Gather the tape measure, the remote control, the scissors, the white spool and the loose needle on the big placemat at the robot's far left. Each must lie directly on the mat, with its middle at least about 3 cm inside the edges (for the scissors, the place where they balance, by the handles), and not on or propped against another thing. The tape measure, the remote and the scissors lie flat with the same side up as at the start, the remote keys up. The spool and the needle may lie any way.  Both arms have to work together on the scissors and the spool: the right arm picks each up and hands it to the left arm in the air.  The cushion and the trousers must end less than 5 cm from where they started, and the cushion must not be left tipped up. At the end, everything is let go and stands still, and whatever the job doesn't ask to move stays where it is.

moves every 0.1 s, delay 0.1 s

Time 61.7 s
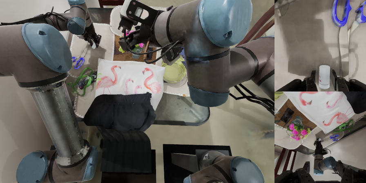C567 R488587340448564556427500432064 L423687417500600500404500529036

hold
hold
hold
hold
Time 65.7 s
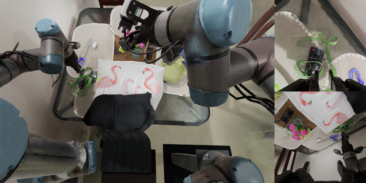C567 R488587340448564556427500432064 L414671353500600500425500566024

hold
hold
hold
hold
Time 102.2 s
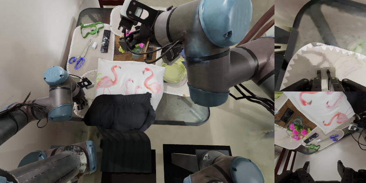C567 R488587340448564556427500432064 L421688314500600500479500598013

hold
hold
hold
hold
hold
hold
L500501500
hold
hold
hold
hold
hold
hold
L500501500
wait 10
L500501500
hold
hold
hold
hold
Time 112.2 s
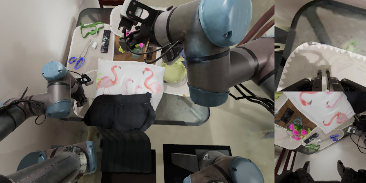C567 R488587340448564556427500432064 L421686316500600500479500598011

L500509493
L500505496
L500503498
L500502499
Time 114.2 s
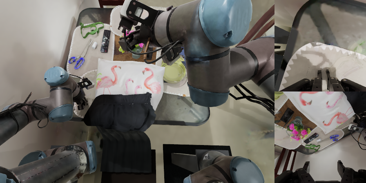C567 R488587340448564556427500432064 L421688314500600500479500598011

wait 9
L500500500
L500501500
hold
hold
hold
hold
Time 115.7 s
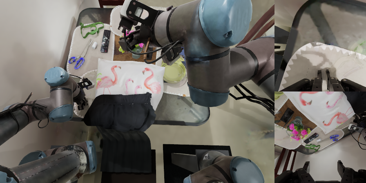C567 R488587340448564556427500432064 L421689314500600500479500598011

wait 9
L500500499500500500494
L500500499500500500494
L500500499500500500494
hold
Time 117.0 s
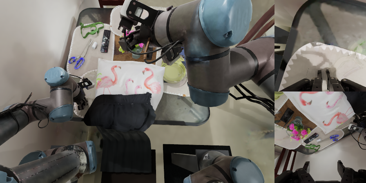C567 R488587340448564556427500432064 L421689314500600500479500598008

hold
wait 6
L500500499500500500490
hold
hold
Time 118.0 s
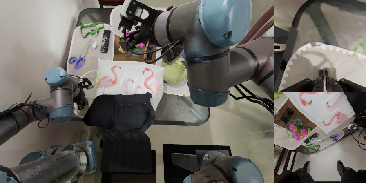C567 R488587340448564556427500432064 L421689314500600500479500598005

hold
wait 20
L500498499
L500495499
L500482502
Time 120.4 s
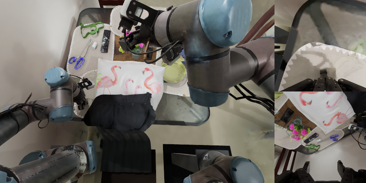C567 R488587340448564556427500432064 L421689314500600500479500598001

L500469506
L500457520
L500449531
L500455531
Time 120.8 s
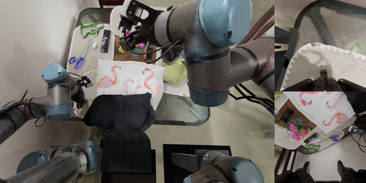C567 R488587340448564556427500432064 L421682316500600500479500598001

L500464527
L500476518
L500485511
L500491506
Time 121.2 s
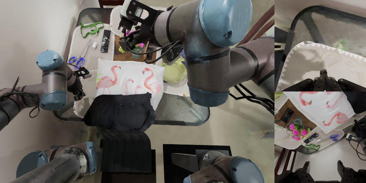C567 R488587340448564556427500432064 L421674322500600500479500598001

L500495503
L500497502
L500497502
L500498501
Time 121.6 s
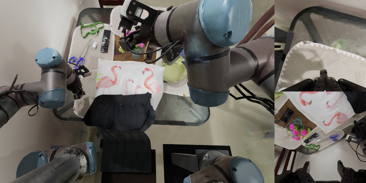C567 R488587340448564556427500432064 L421673323500600500479500598001

hold
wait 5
L499499506
L498496523500502500499
L495492549500505500499
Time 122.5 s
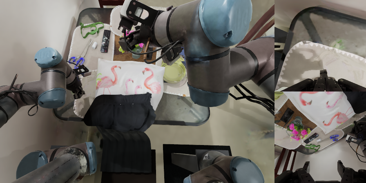C567 R488587340448564556427500432064 L421672324500600501479499598001

L494491579499507500499
L493493607499510500499
L493500630499512500499
L495503606499510500499
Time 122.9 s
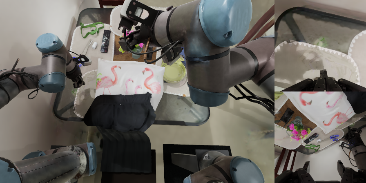C567 R488587340448564556427500432064 L420670340500600500484500599001

L497513614500510500499
L500524618500511500499
L502534624500511500499
L503531597500509500499
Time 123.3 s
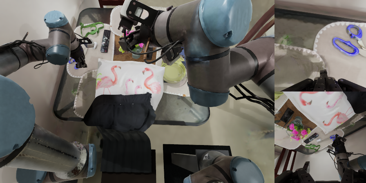C567 R488587340448564556427500432064 L420672372500600500494500600001

L504536590499508500499
L505536576499507500499
L504532561499506500499
L503524542499504500499
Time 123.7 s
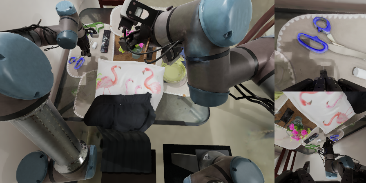C567 R488587340448564556427500432064 L421680394500600500501500600001

L502516525500503500499
L501510513
L501506506
L501504503
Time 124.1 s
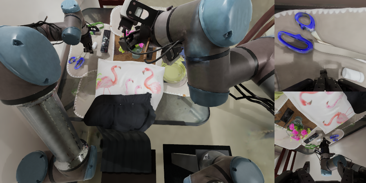C567 R488587340448564556427500432064 L422683400500600500503500600001

L500504501
L500503501
L500502500
hold
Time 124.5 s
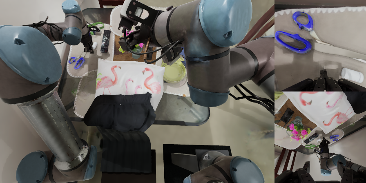C567 R488587340448564556427500432064 L422684400500600500503500600001

hold
L500504499
L500508500
L500511499
L500512499
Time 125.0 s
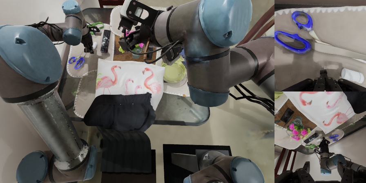C567 R488587340448564556427500432064 L422685400500600501503499600001

L500510499
L500508499
L500505499499500500515
L500503499499500500515
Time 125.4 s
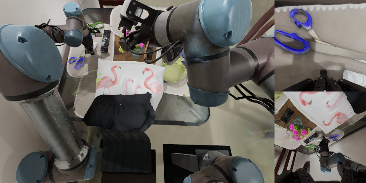C567 R488587340448564556427500432064 L422687400500600500503500600001

L500501499499500500515
L500500499500500500515
hold
hold
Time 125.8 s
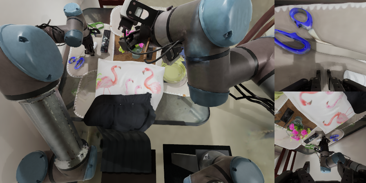C567 R488587340448564556427500432064 L422688400500600500504500600016

hold
hold
hold
hold
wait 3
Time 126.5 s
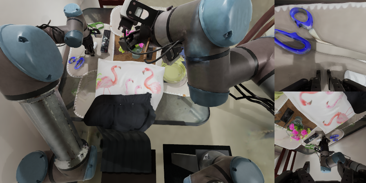C567 R488587340448564556427500432064 L422688400500600500504500600016

hold
L500495500
L500491500
L501472498500500500509
L501454497500500500509
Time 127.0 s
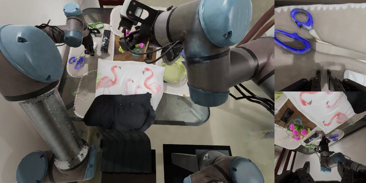C567 R488587340448564556427500432064 L422686400500600500504500600016

L502442493500500500530
L503436490500500500530
L504435487500500500540
L505435485500500500540
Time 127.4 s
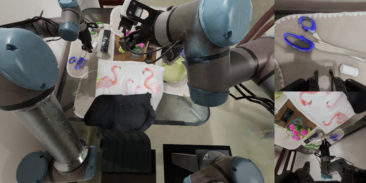C567 R488587340448564556427500432064 L422675399500600500504500600032

L506435484500500500540
L506435483500500500540
L505447486500500500528
L504458489500500500523
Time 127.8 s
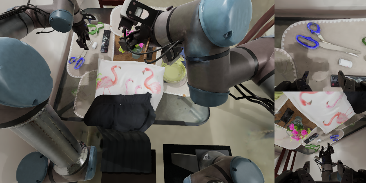C567 R488587340448564556427500432064 L423657394500600500504500600077

L502473493500500500510
L501484496
L501492498
L500496499
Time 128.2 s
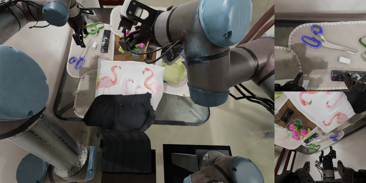C567 R488587340448564556427500432064 L424651393500600500504500600087

hold
hold
hold
hold
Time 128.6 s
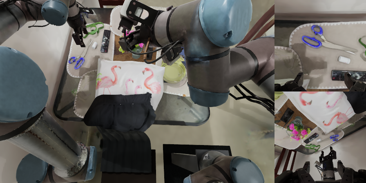C567 R488587340448564556427500432064 L424650392500600500504500600087

hold
hold
hold
hold
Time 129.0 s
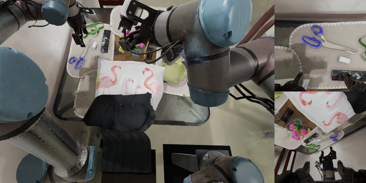C567 R488587340448564556427500432064 L424650392500600500504500600087

hold
hold
hold
hold
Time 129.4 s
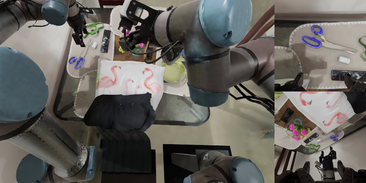C567 R488587340448564556427500432064 L424650393500600500504500600087

hold
hold
hold
hold
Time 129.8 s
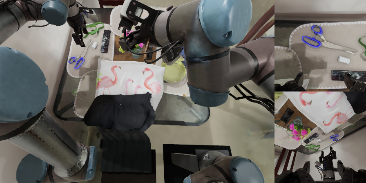C567 R488587340448564556427500432064 L424650393500600501504499600087

done
